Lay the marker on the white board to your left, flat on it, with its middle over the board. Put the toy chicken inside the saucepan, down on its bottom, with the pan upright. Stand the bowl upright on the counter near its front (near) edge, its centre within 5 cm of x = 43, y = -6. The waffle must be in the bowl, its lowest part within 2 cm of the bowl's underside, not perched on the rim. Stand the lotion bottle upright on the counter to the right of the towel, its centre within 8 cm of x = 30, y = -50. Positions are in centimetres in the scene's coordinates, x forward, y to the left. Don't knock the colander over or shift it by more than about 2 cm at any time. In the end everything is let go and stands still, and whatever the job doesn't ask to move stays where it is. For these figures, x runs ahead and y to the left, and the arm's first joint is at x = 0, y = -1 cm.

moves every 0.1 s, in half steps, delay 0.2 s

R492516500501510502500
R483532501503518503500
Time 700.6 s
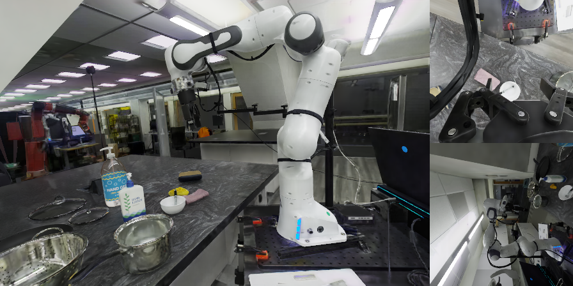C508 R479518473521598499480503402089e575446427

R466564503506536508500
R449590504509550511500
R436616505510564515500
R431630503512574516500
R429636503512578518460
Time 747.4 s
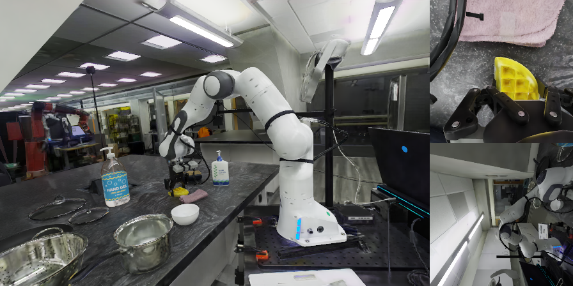C508 R441608520500600500427500432072e514473456

R503498497
R503498497
R503498497
R503498497
R504476493498496501490
R505452489497490503490
R508412471491474510490
R515376454487458515490
R526368430483448518490
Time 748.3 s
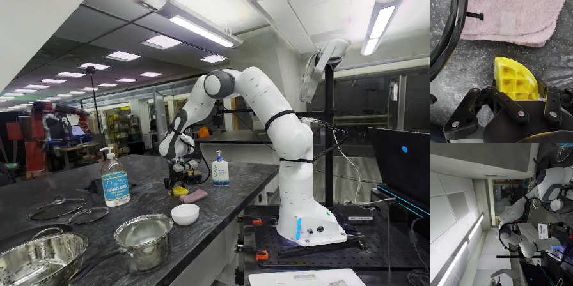C508 R441606520499600500429499429072e515472456

R537372413480444519490
R547404384480440519490
R553436361480436519490
R559464334480432521490
R564480316479428523490
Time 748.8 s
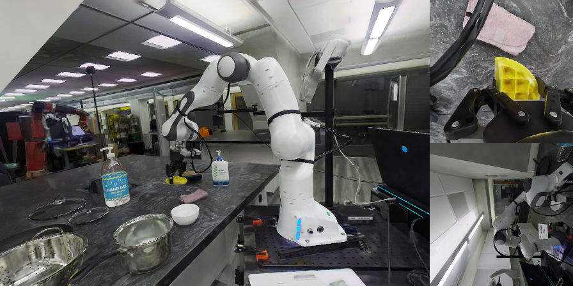C508 R442587508487598489457484411072e529460451

R565486311478426525490
R567484311480426526490
R564482323480430526490
R561478334481432524490
R553478355483440522490
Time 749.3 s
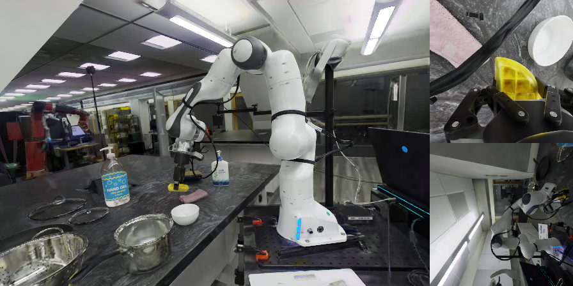C508 R450586475481593469504469405072e539452443

R544478373486448521490
R533484397487458517490
R526490416488464513490
R514496442491472510490
R506500462492480508490
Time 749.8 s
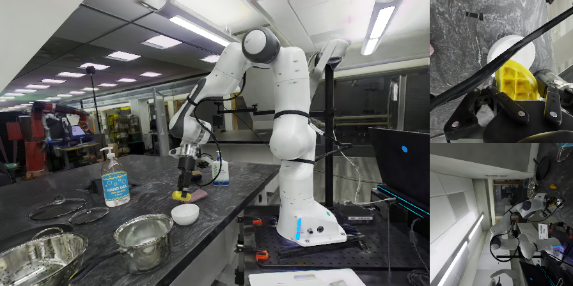C508 R458586451483587454540464416072e545449436

R501496475495488505490
R499492483493494502490
R496490486494496500490
R493490488494496500490
R493490488494498500490
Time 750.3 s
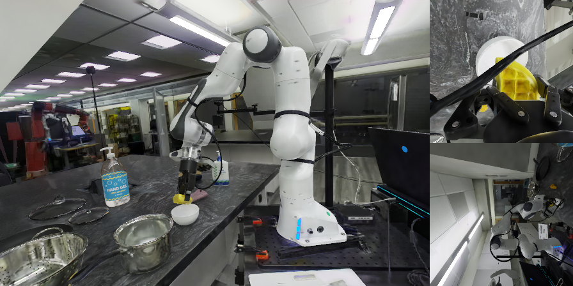C508 R461587447484586451549464420072e545449435

R493490488
R492490492
R493492496
R494494500
R495496503
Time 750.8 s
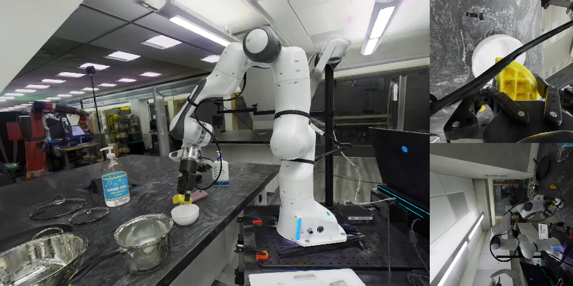C508 R461587445484585449550463422072e545449435

hold
hold
hold
hold
hold
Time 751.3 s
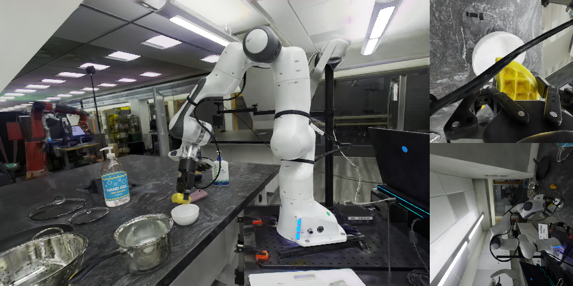C508 R460586445484584449550462422072e545449435

R502518501
R502534501
R503552503
R502566507
R501568511506500500490
R499566512506500500490
R495552511506500502490
R493540510506500502490
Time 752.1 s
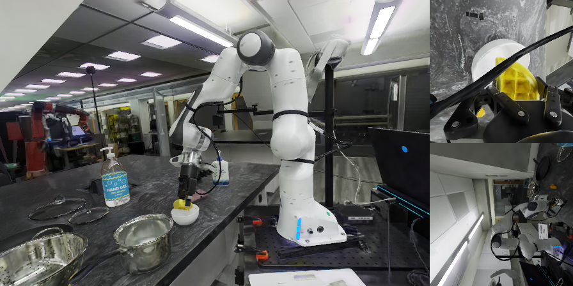C508 R461593444485584447550460423072e541451438

R491526510506500502490
R491516510506500502490
R491510510506500502490
R493508510508500502490
R495510509508500502490
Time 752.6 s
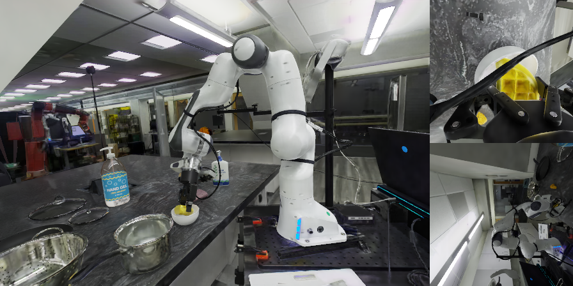C508 R461598445486584447550460423072e537453441

R495510509506500502490
R498508506504500501514
R499506502504500501512
R499504502502500501511
R500502500502500501506
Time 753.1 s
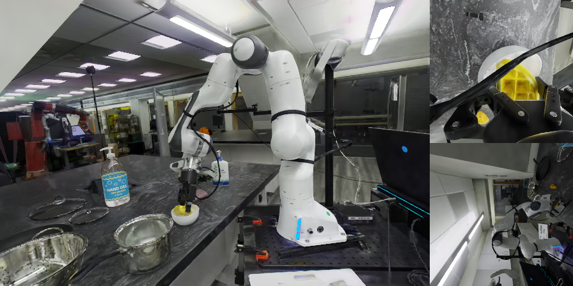C508 R461599446485585449550462422075e536453441

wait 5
R502500499
hold
R506478510
R509458521
R513426537
R520400549
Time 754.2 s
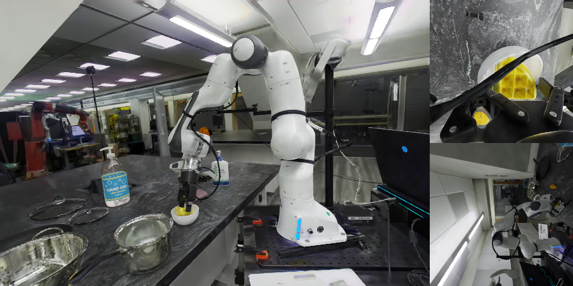C508 R460599446485585450550463422084e537453441

R510396544501500496500
R497402534504500495500
R457436507515498490500
R424466481523496486500
R383492459531494484500
